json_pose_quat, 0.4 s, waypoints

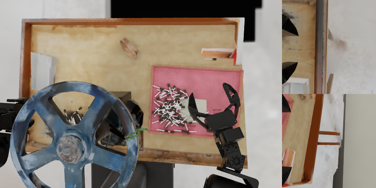R 469 -322 114, 92 29 -26, 29 -96 -3, 94. L 376 275 60, 1 1 -100, 100 -7 1, 53. Camera 456 -206 874, -2 11 -99, 0 -99 -11
{"right": {"position": [0.469, -0.322, 0.114], "rotation": [0.101, -0.786, -0.108, -0.600], "gripper": 0.094}, "left": {"position": [0.376, 0.275, 0.060], "rotation": [0.000, 0.730, 0.683, 0.005], "gripper": 0.053}}

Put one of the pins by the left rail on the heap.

{"left": {"position": [0.378, 0.303, 0.020], "rotation": [-0.001, 0.727, 0.686, 0.004], "gripper": 0.052}}
